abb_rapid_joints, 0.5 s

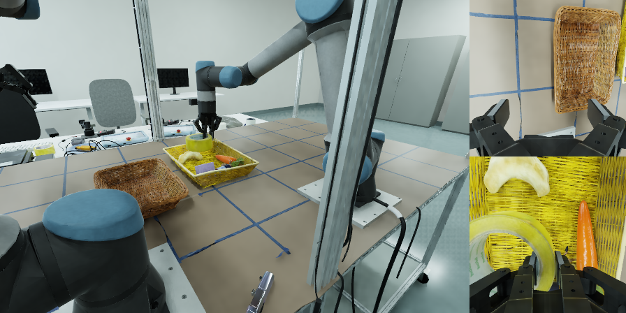R joints -162 -73 102 -120 -90 17, 499 -71 151, 0 0 -100, 2 -100 0, 18. L joints -168 -96 103 -93 -111 12, 406 501 327, 0 -36 -93, 1 -93 36, 85. Camera -343 355 440, 77 -52 -38, -56 -83 0
T_ROB_R: MoveAbsJ [-162.3,-72.5,102.3,-119.7,-90.0,16.7], vmax, fine, tool0;
T_ROB_R: g_MoveTo 18.3;
T_ROB_L: MoveAbsJ [-168.3,-96.2,103.3,-92.6,-111.0,11.7], vmax, fine, tool0;
T_ROB_L: g_MoveTo 84.7;

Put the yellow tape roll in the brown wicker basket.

T_ROB_R: MoveAbsJ [-140.5,-60.9,89.3,-118.5,-90.0,26.5], vmax, fine, tool0;
T_ROB_R: g_MoveTo 0.1;
T_ROB_L: g_MoveTo 84.9;
